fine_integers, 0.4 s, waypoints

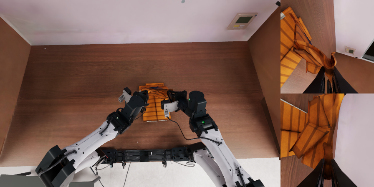R 297 -134 189, 74 45 -49, 50 11 86, 12. L 299 -12 196, 76 -47 -46, 45 -14 88, 11. Camera 27 30 901, 36 -2 -93, -3 -100 1
29679,-13391,18862,13527,19890,12730,1151,29885,-1221,19585,17665,11225,5553,1144

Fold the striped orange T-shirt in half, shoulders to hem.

24022,-13856,12795,15569,19949,11912,0,24185,-647,12854,17473,12063,5654,0
